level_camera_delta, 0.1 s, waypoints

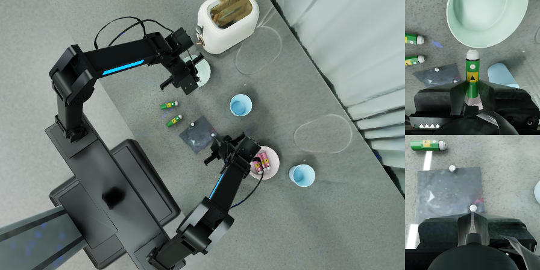R 51 1089 53, -33 82 46, 82 0 58, 4. L -34 1003 237, 45 82 -35, 81 -20 55, 17. Camera 1131, 0 100 6, 100 0 0

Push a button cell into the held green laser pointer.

R500500499500500500499 L499504523517518515483
